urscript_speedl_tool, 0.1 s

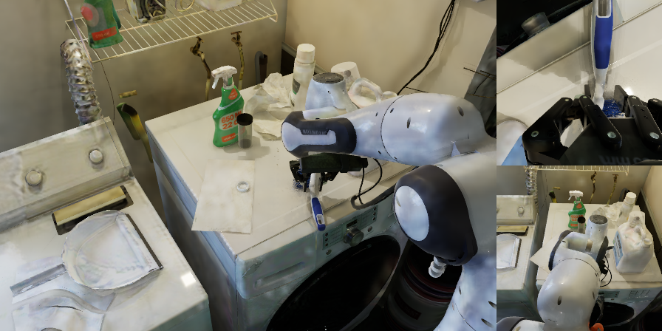R 178 804 768, 1 100 -3, -100 1 -4, 39. Camera 925, 0 69 73, 100 0 0

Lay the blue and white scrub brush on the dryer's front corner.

speedl(in_tool([0.001, 0.001, 0.029, 0.00, 0.00, 0.00]), a=5)
rq_move(139)
